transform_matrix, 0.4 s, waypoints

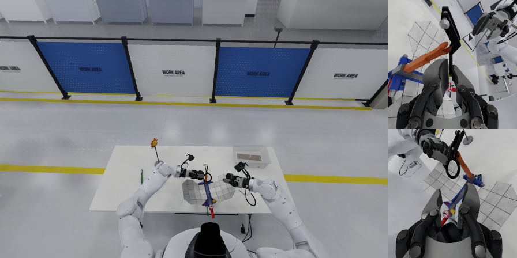R 447 -136 350, 40 84 -36, 71 -53 -46, 36. L 491 -3 298, -5 -99 -16, -59 -10 80, 5. Camera -101 44 1323, 70 2 -71, 3 -100 0
right matrix: 0.584 0.707 0.399 0.447 0.071 -0.534 0.843 -0.136 0.809 -0.464 -0.362 0.350; gripper: 0.036
left matrix: 0.809 -0.586 -0.050 0.491 -0.133 -0.099 -0.986 -0.003 0.573 0.804 -0.158 0.298; gripper: 0.005

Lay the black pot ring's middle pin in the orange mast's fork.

right matrix: 0.584 0.707 0.400 0.447 0.071 -0.534 0.842 -0.136 0.809 -0.463 -0.362 0.349; gripper: 0.037
left matrix: 0.810 -0.584 -0.054 0.489 -0.135 -0.095 -0.986 -0.005 0.571 0.806 -0.156 0.295; gripper: 0.000
